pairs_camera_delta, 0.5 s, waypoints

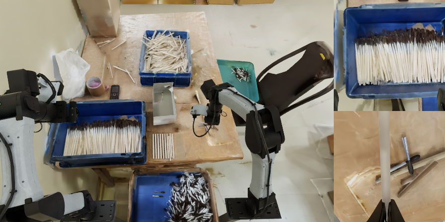R 209 59 990, 0 56 83, 21 -81 54, 6. L -362 10 702, -1 8 100, 100 -3 2, 98. Camera 950, 1 -55 -84

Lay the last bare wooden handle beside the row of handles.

R: position x=-100 y=+54 z=-24 rotation rx=-0.2 ry=+20.7 rz=+30.6 grip=-4 | L: position x=+0 y=+0 z=+0 grip=+1
